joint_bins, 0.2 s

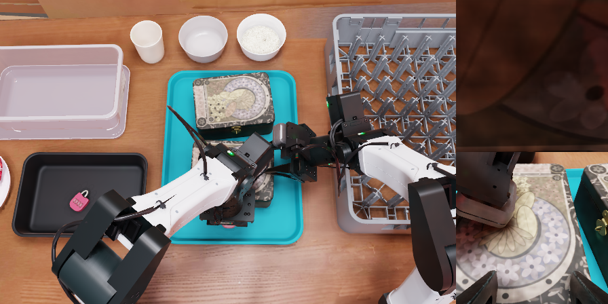R joints 12 104 53 -13 -55 -60, 323 -47 85, 8 85 -53, 100 -9 0, 50. L joints -42 107 65 -53 5 -37, 211 42 40, -12 -1 -99, -9 -100 2, 31. Camera 27 34 911, 36 1 -93, -3 -100 -2

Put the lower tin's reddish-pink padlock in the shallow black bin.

128 128 128 128 128 128 135 129 128 126 131 128 130 50
